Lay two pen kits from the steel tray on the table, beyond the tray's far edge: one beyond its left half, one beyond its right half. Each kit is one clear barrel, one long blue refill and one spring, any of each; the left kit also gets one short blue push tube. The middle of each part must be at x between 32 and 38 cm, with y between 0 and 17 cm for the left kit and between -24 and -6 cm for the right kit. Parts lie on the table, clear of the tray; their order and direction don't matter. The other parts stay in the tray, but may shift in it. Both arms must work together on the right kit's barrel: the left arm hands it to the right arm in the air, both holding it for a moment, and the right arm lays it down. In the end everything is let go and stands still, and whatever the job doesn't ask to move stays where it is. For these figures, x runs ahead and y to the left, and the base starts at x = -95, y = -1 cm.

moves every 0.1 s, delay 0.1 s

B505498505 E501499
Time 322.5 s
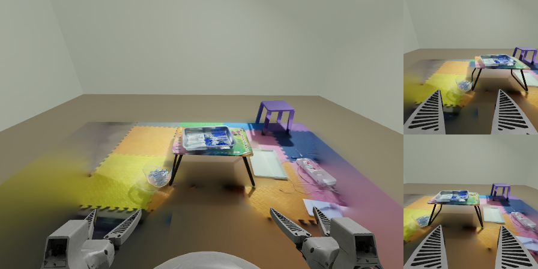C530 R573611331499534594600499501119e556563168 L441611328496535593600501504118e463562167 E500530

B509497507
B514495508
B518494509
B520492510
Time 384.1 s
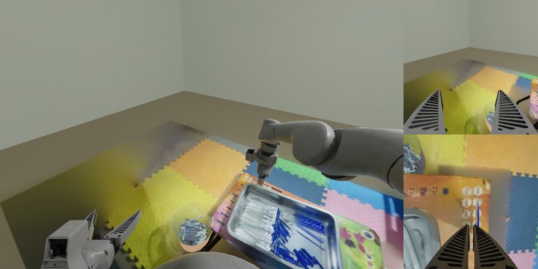C530 R577666408511598516557481580008e570553318 L434610328495535593600501504118e456561167 E500530

Re503496501
R495497504
R498497503
R502498501
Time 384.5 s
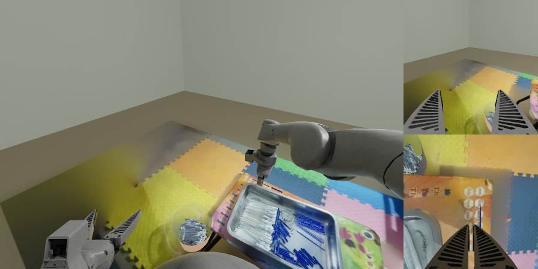C530 R576666407510598516557481580008e570552318 L434610328495535593600501504118e456561167 E500530

R502499500
Re502502499
Re501504498
R506503497
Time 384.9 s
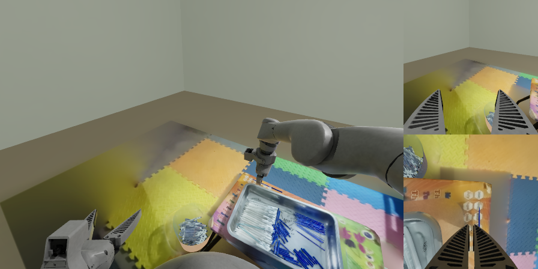C530 R575665408510598516557481580008e570552318 L434610328495535593600501505118e456561167 E500530

R504503498
R499501499
Re503498500
R502499501
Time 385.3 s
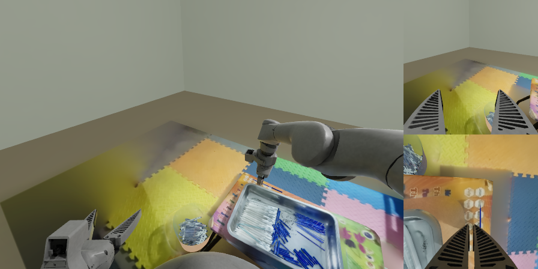C530 R576666407510598516557481580008e570553318 L434610328495535593600501504118e456561167 E500530

R501498502
hold
hold
R502498502
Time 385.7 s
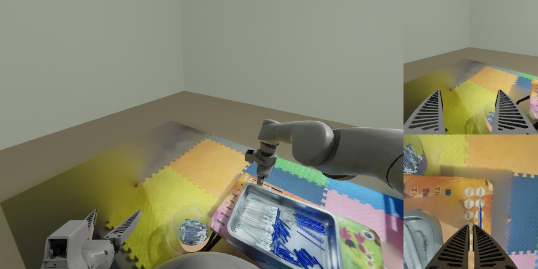C530 R576666407510598516557482580008e570553318 L434610328495535593600501504118e456561167 E500530

R502499501
hold
hold
hold
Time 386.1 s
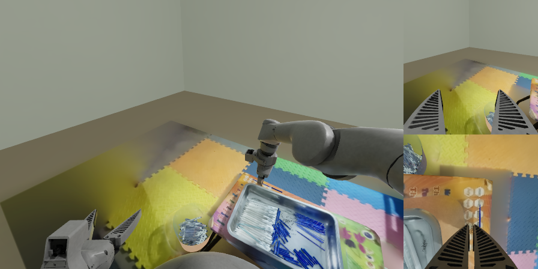C530 R576666407510598516557481580008e571552318 L434610328495535593600501504118e456561167 E500530

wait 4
R499492499
R498484498
R494465494
R491452490
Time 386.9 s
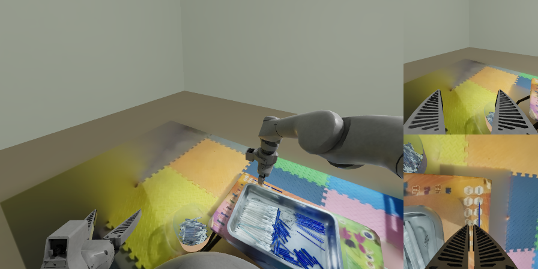C530 R577663406511598515557481580008e574544319 L434610328495535593600501504118e456561167 E500530

R487459482500501502507
R484475475499502503507
R483485470498503503500
R483491469497503503500
